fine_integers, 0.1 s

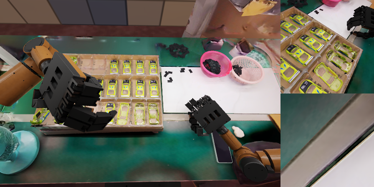R 406 -281 24, 36 0 -93, -93 -3 -36, 39, tips -97 -78 145, -97 -115 149, -73 -133 148, -37 -90 43, -19 -109 34. L 305 167 357, 1 -49 -87, -26 -84 47, 67, tips -95 70 152, -115 139 154, -91 159 152, -37 90 43, -19 109 34. Camera 180 44 776, 41 -4 -91, -3 -100 3
40586,-28146,2446,-20491,19919,-3853,3908,-9684,-7784,14522,-9673,-11543,14901,-7294,-13329,14753,-3708,-9026,4293,-1935,-10942,3418,30510,16706,35652,26081,-3426,995,6704,-9540,7025,15237,-11455,13949,15397,-9114,15926,15165,-3690,9049,4272,-1871,10933,3431

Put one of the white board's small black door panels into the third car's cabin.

40391,-28155,2350,-20506,19923,-3835,3790,-9687,-7859,14442,-9689,-11564,14905,-7349,-13406,14767,-3713,-9049,4329,-1925,-10950,3464,30506,16714,35650,26083,-3416,984,6623,-9460,7072,15190,-11519,14026,15394,-9130,15947,15167,-3683,9054,4304,-1874,10942,3442
